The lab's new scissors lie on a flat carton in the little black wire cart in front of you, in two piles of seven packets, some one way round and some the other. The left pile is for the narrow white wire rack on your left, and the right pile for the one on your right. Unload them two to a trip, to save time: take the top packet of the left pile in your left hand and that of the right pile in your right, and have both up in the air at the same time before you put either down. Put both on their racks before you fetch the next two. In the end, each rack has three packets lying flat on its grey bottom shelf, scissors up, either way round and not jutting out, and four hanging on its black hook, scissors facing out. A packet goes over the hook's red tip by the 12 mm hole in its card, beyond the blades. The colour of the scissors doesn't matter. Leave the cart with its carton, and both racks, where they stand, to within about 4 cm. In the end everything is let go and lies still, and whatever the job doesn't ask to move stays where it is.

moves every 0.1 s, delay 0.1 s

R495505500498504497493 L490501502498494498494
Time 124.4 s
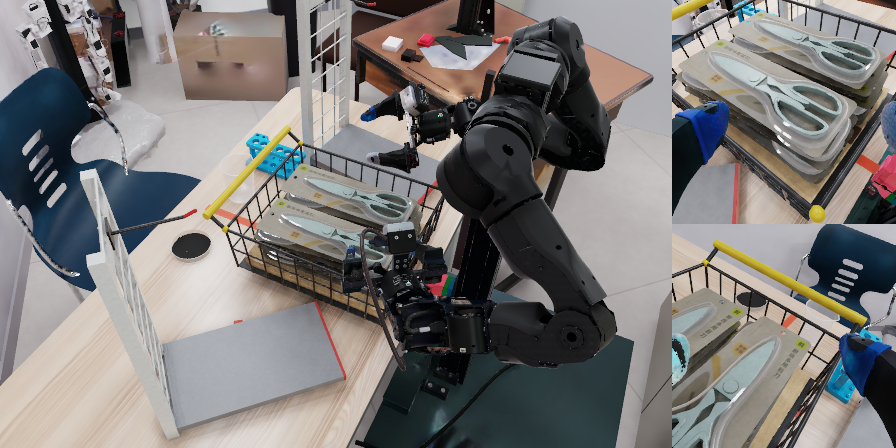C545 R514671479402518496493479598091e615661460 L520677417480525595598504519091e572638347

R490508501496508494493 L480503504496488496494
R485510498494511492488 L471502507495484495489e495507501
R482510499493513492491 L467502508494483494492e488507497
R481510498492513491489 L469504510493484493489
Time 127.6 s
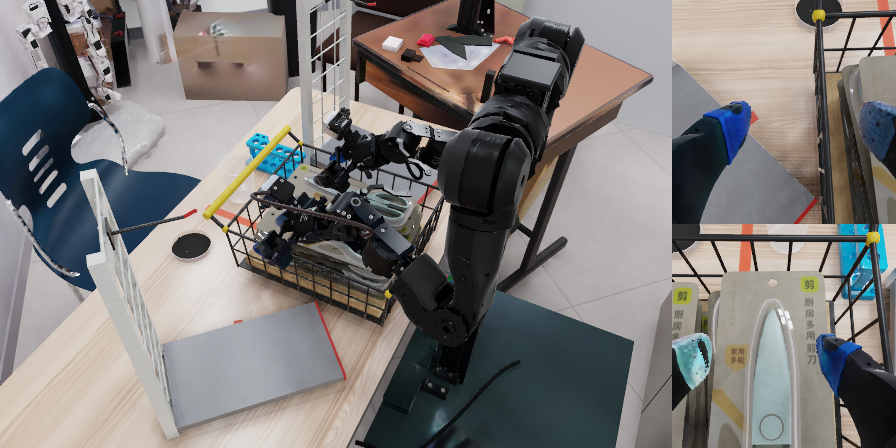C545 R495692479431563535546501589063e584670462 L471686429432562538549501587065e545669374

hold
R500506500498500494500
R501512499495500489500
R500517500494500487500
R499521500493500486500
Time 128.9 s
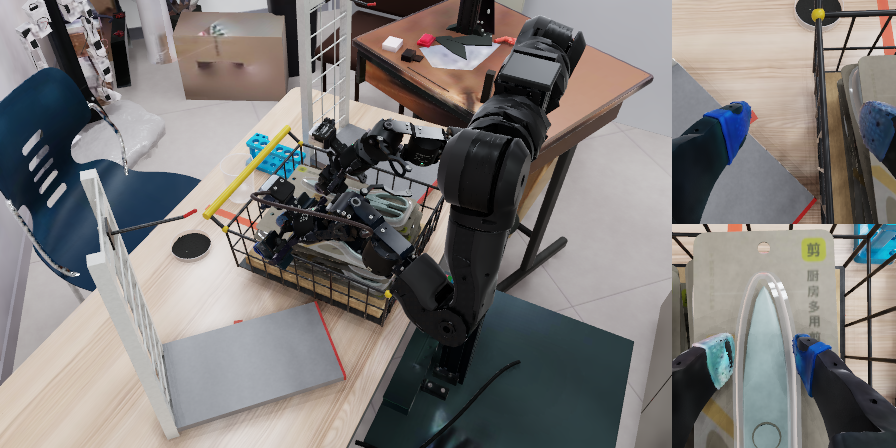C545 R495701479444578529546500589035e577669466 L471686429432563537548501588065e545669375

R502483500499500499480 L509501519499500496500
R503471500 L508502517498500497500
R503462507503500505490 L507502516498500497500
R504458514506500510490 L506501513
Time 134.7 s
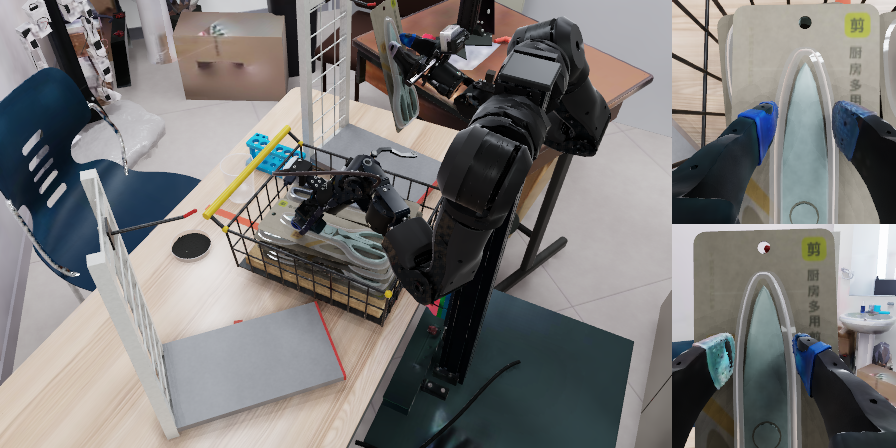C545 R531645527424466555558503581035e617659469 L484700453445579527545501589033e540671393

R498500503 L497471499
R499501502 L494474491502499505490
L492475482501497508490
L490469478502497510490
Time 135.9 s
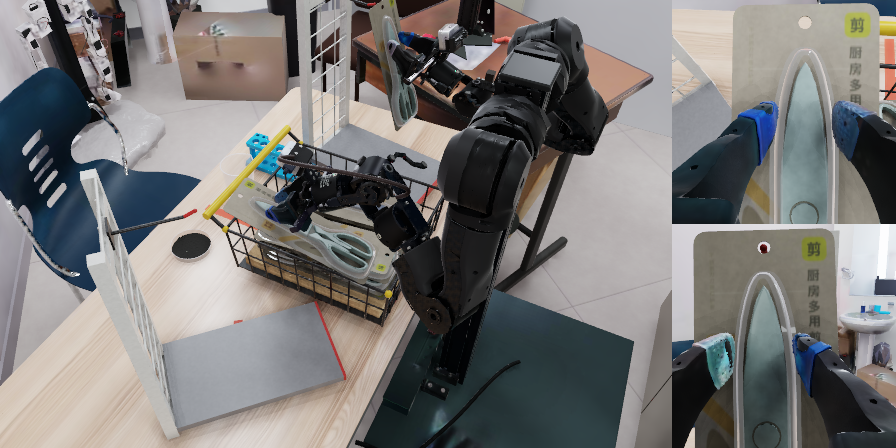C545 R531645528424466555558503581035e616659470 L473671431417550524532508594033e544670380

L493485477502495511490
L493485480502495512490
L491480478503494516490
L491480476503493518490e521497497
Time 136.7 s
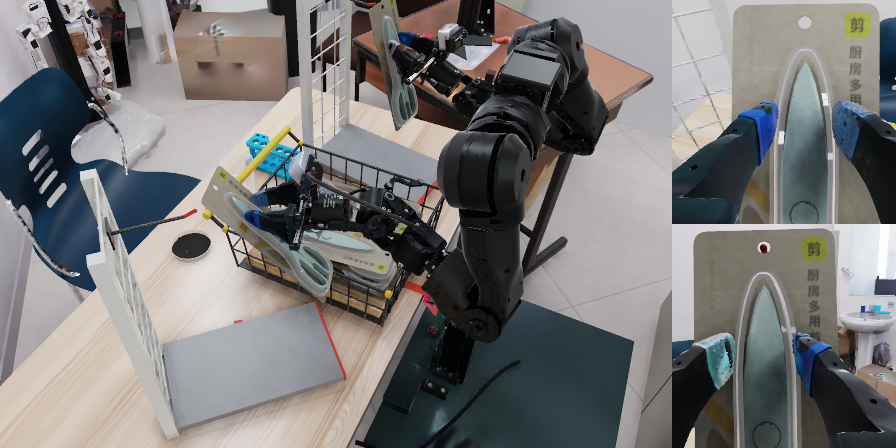C545 R531645528424466555558503581035e616659470 L466655416401504512512507599033e557669377

L497489489503493517490
L497488489503493516490e505502514
L497489491502494513490e503503515
L496489492502495511490
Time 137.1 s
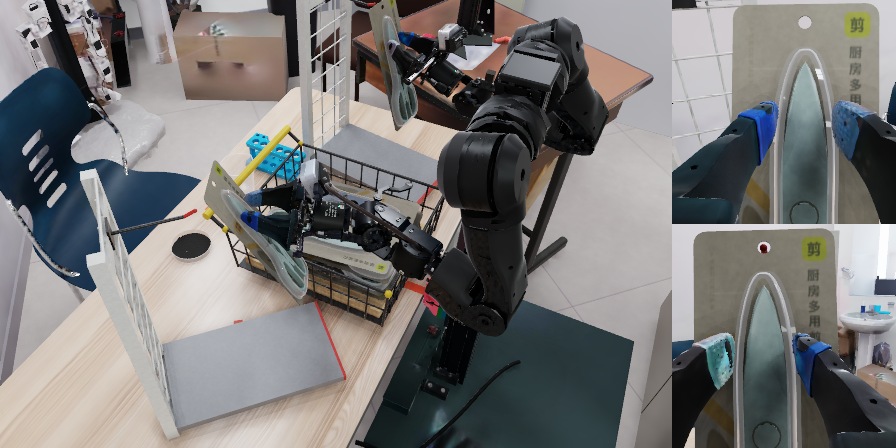C545 R531645528424466555558503581035e616659470 L465650412402481502501504600033e559669380

L497492496501497508490
L498494497501498505490
L498492497501498504490
L498490496501498505490
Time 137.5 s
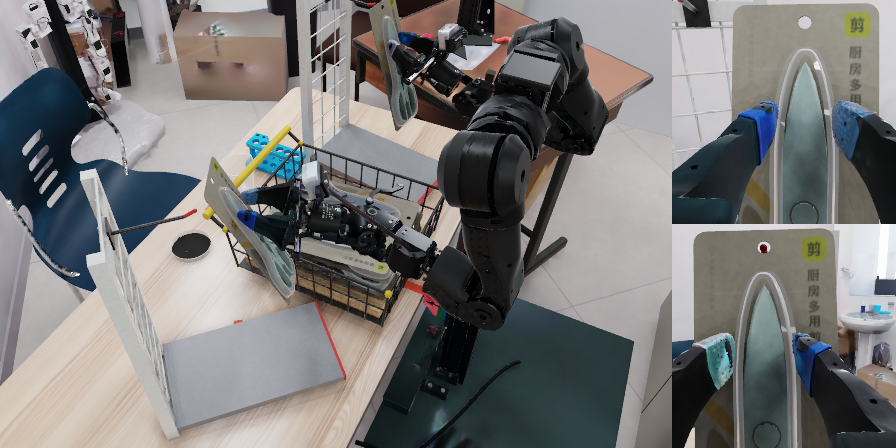C545 R531645528424466555558503581035e616659470 L464648411404473499498502600033e559670383

L498490496501498505490
L497491496501498505490
L498493496500498504490
L499496497
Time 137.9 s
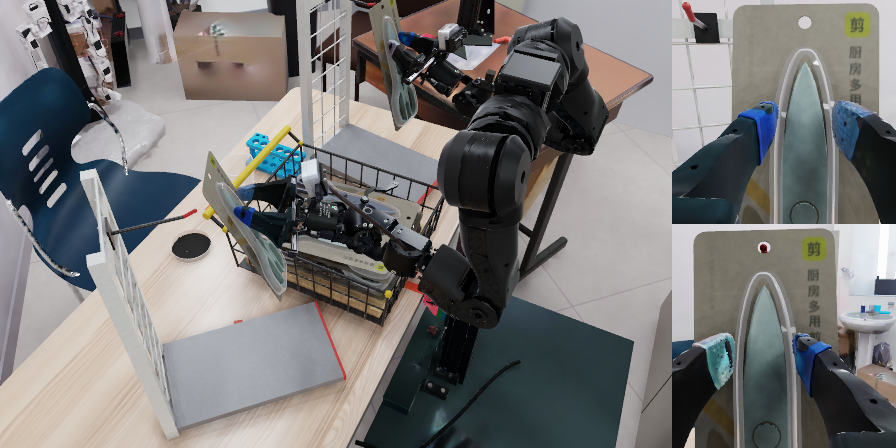C545 R531645528424466555558503581035e616659470 L463645410406467496496501600033e557670384

L500497498
L500497499
L500497499
L500497499
L500498499
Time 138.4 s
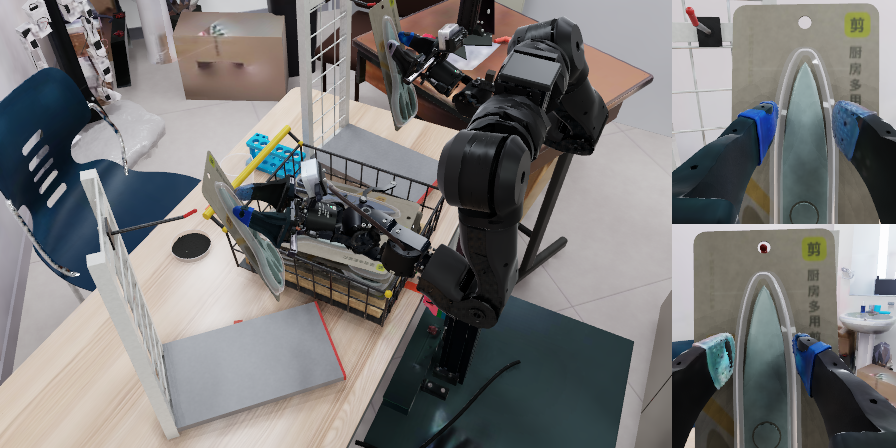C545 R531645528424466555558503581035e616659470 L463645410406466496495501600033e557670384

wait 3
R496499501 L504499491501498500490
R493499502 L507498482501496500490
R492499503 L509500479500495500490
R493501503 L508501480500496500490
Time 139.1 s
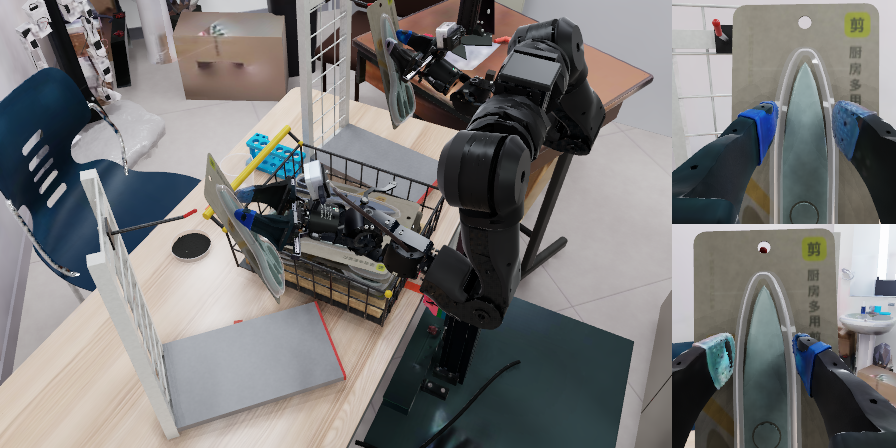C545 R529644529424465555558503582035e615660471 L464643405407465492491500600033e559670383

R494501503 L507501482500497500490
R495501503 L507501483500496500490
R493503504 L505500485499497499490
R491506505 L503500485500497499490
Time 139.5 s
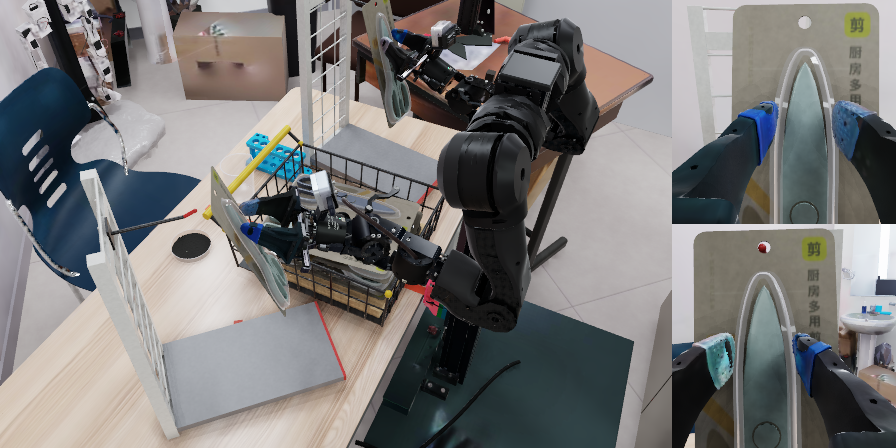C545 R527645531424465555558503581035e612661472 L467642398408464486486499599033e562669381

R487506507501500502490 L501501487e505498500
R484505509502500503490 L500502489500499499490e504499501
R479504513504500506490 L498502491
R475503515506500508490 L497502493500499500490
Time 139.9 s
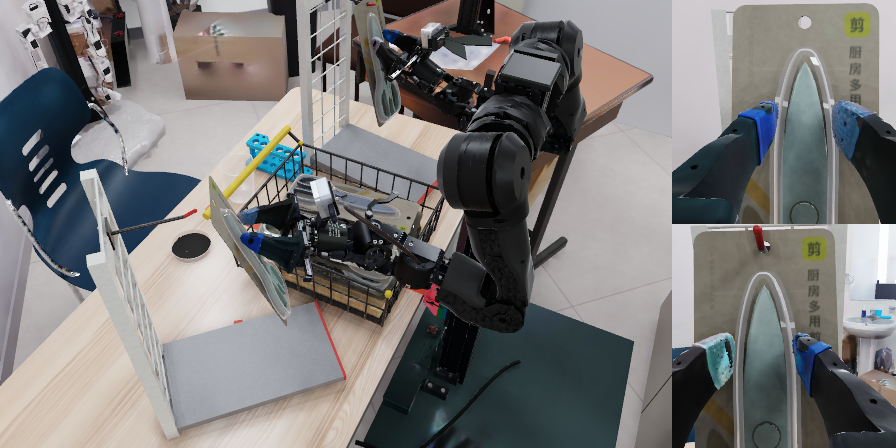C545 R522646534426462555558503581035e606663475 L467642393408464483482499598033e563668381

R475503516506500508490 L497502496
R476503515505499508490 L497503497
R479502513504500507490 L498501499
R481502511504500506490
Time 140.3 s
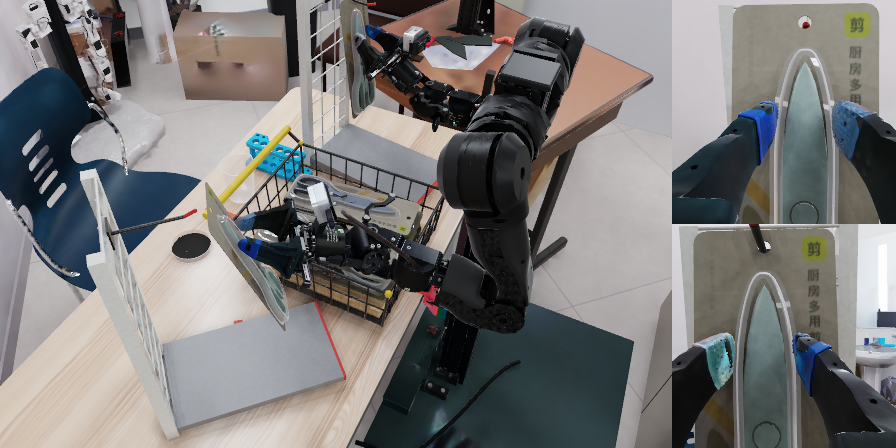C545 R514647541430449551558502582035e593665481 L466643391408464482481499598033e563668380

R487502505503500504490
R490501505502500503490
R490501503502499502490
R490501504502499502490
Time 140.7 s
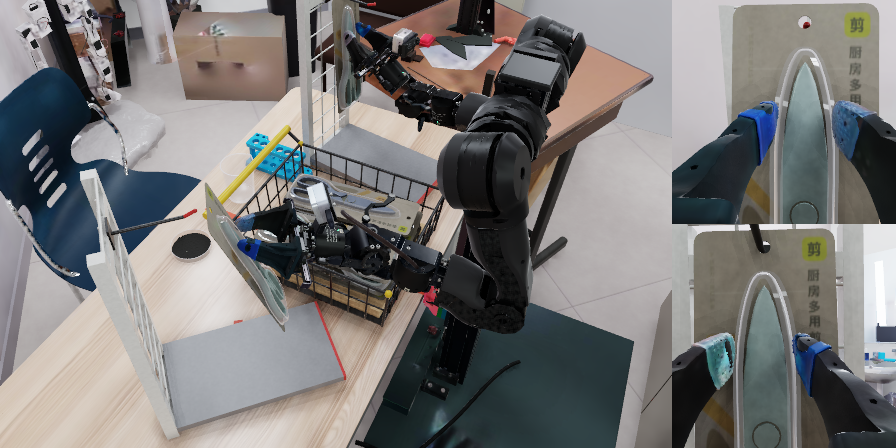C545 R509647544434443549558502582035e585665484 L466643391408464482481499598033e563668380

R493501501
R493501500501500502490
R493502500
R492502501501499502490
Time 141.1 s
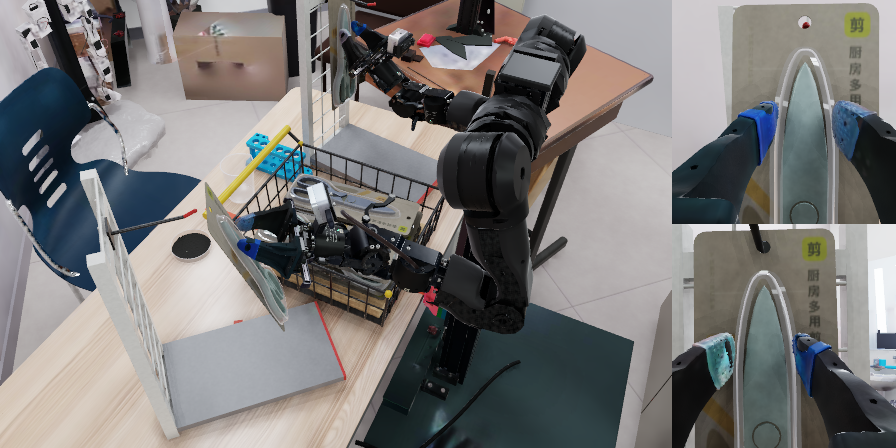C545 R507647545435441548558502581035e581664486 L466643391408464482481499598033e563668380

R493502501
R493502501502499502490
R495502499
R496501499
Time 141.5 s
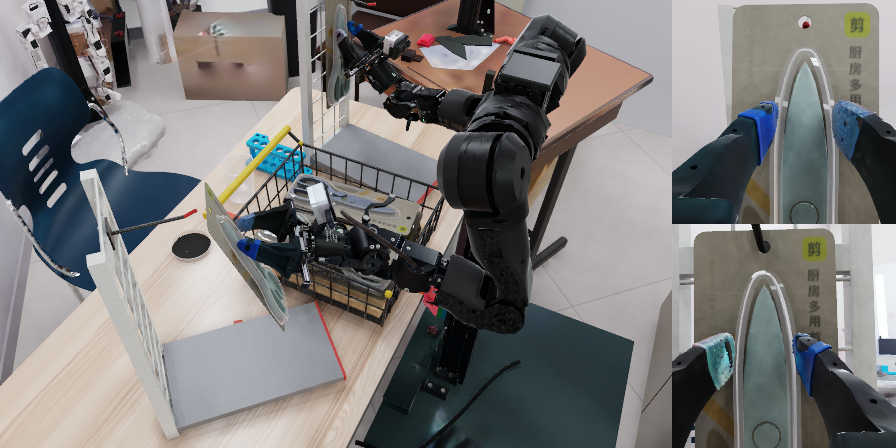C545 R506648547437438546558502582035e577663487 L466643391408464482481499598033e563668380

R498501498
R498501497
R498501497
R498501497
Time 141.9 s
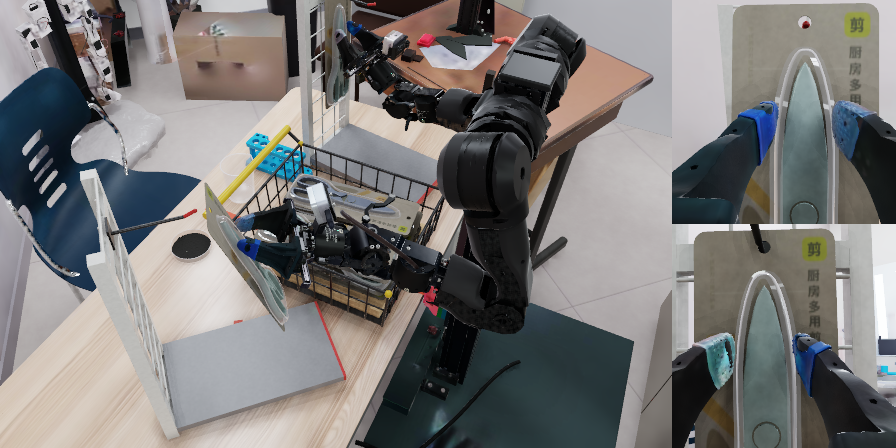C545 R505648547437438546558502582035e576662488 L466643391408465482481499598033e563668380

R498500498
hold
hold
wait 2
R500501500500500500514 L497500500
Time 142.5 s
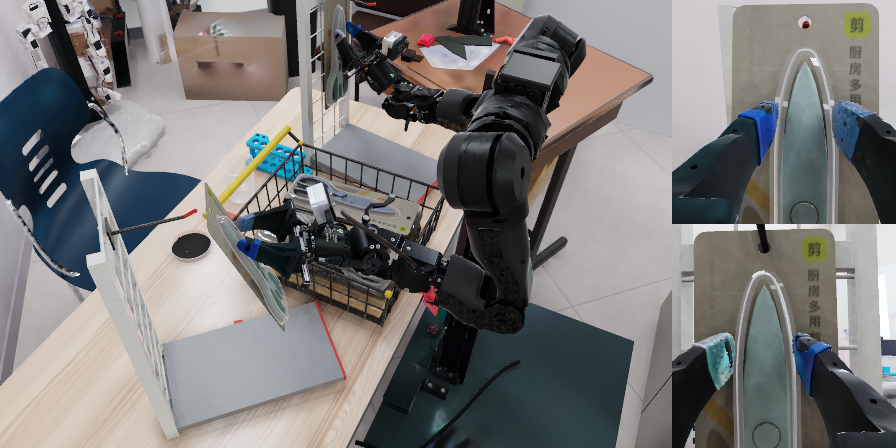C545 R505648546437438546557502582035e576662487 L466643391408465482481499598033e563668380

R500501500500500500513 L494500501
R501501499500500500525 L493499500
R501502499499500499516 L494499500
R513503490499500498509 L495499498
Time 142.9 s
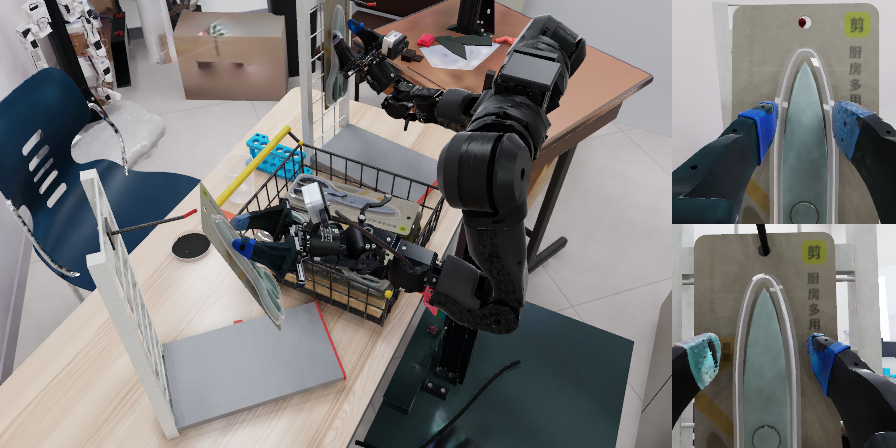C545 R505647546437437545557502582057e577663487 L464643392408465483482499598033e561669380

R524504481499500498500 L495499498
R523506484 L497499498
R512512482496500492500 L497500498
R505516477493499487500 L496500498
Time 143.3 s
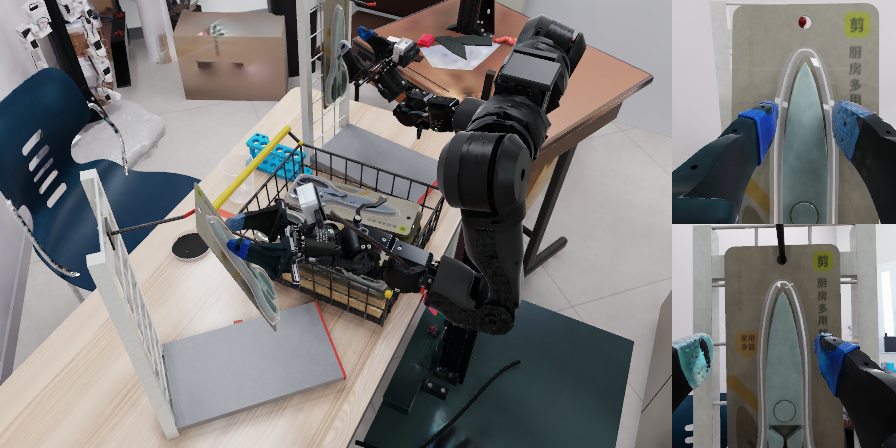C545 R509649539434440546556502583062e585666482 L462643391408465483482499598033e559669380

R504520470491497484500 L493501497
R503522469491497483500 L491503497
R502521468491497482500 L486504495499499502490
R501522468491497482500 L483503494499498504490
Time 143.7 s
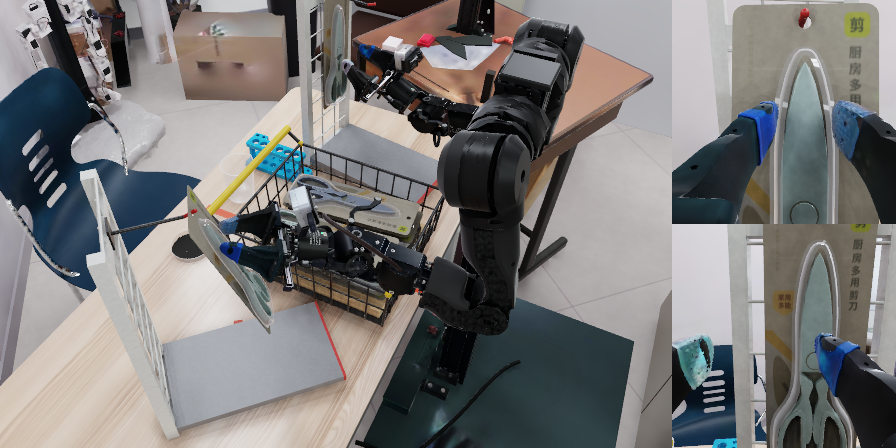C545 R510656529422462549554499584062e597666476 L459644391408465483482499598033e557670381

R500522466491497482500 L478502492498496508490
R500522467491497482500 L474501491497495510490
R500522466491497483500 L473501491497495510490
R500522466491497483500 L475501491497495509490
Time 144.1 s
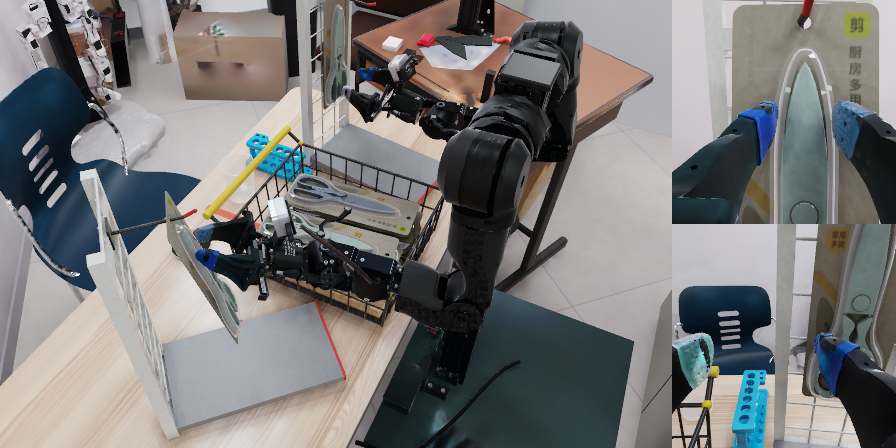C545 R509665517414489550550497586062e605665472 L450645388413455480477500597033e548671383

R501514477494498489500 L485500494498497506490
R501513477494498490500 L487500495499497505490
R501519473493498486500 L486500495499497506490
R500515476493498489500 L488499496499498504490
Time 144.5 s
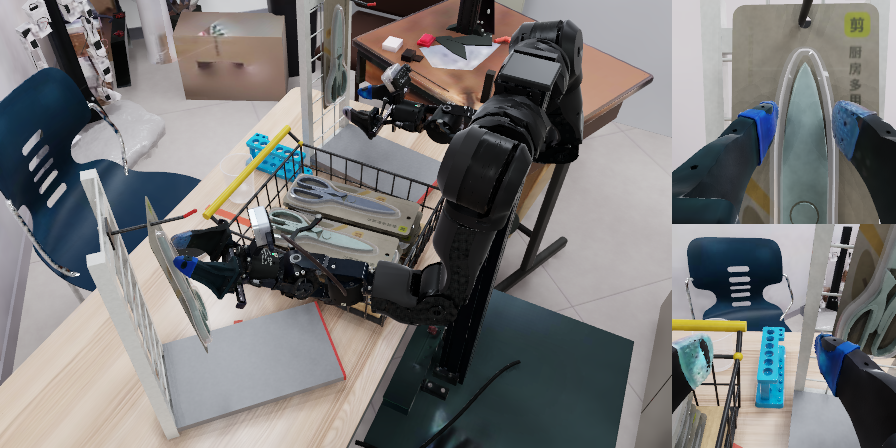C545 R509671507412510547547496588062e607664470 L444645386419446478473501596033e539671386

R500514476494498490500 L490500495499498504490
R501518472493498487500 L489499495499497506490
R500513478494498491500 L491499496499498503490
R500511480495498492500 L493500497499498502490
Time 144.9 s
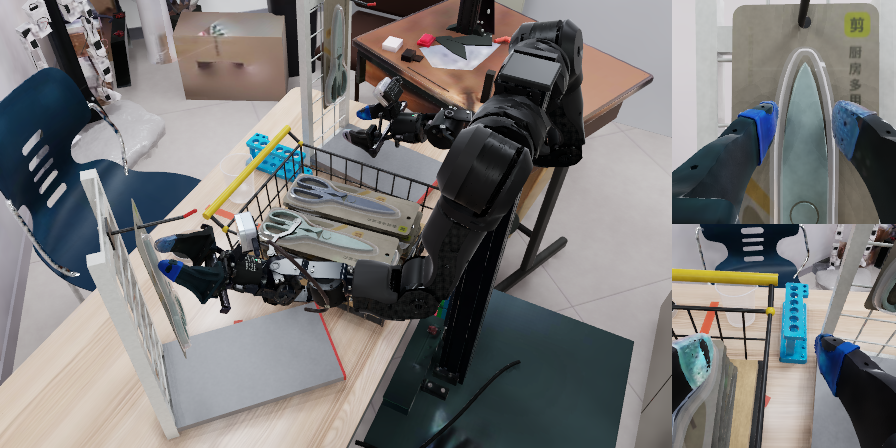C545 R508678497414528543544497590062e607665468 L439645384422442476470501596033e532669388

R501515477494498489500 L492501497499498504490
R500517470493498488500e493504488 L492500497499498504490
R499514472494498489500e491505488 L494501497500498503490
R498513474494498490500 L498500498
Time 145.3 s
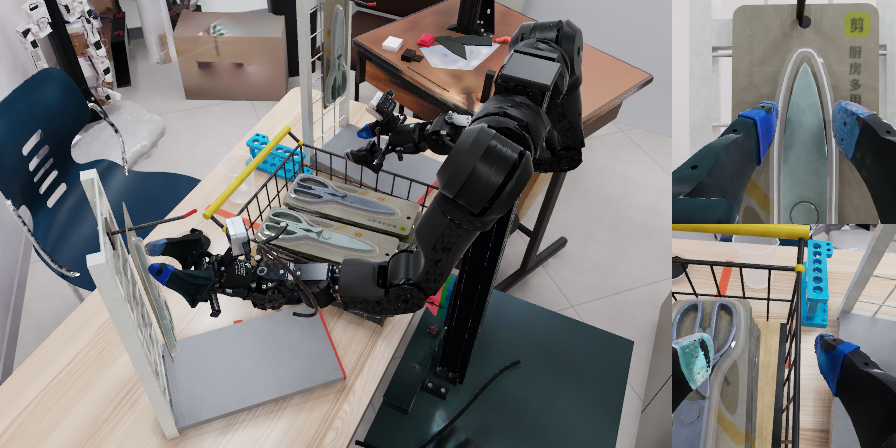C545 R509684488419544538541497591062e606666465 L436646384425438476468501595033e528668390

R498512477494498491500
R499511479495499492500
R500512481496499492500
R501512483496499492500
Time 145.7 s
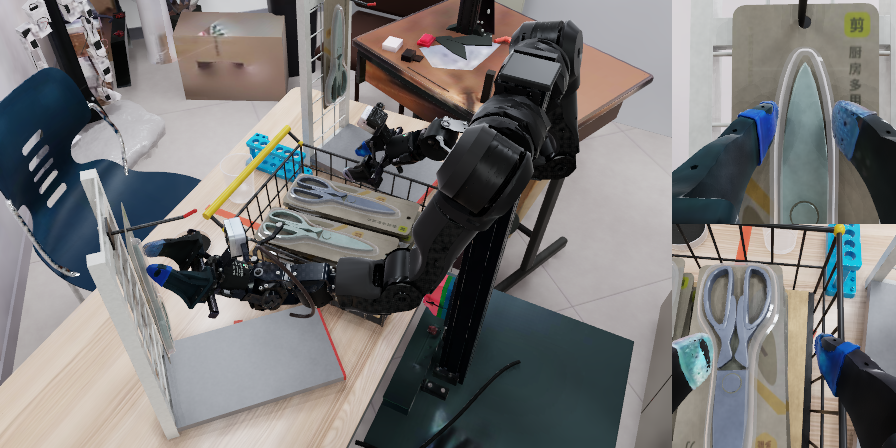C545 R509689479424556533539499592062e602667462 L436646383426438475468500595033e526667390

R501511486496499493500
R500506491498500496500
R501506494498500497500
R502507493498500497500
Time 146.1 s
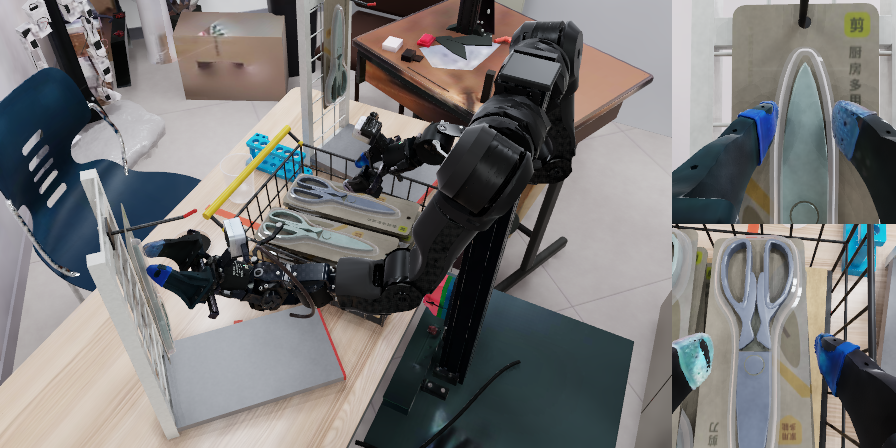C545 R509692474428563529537499593062e600668460 L436646383426438475468500595033e526667390

R502507493498500497500
R502507493498500497500e498501503
R503507495499500496500e498500504
R502505496
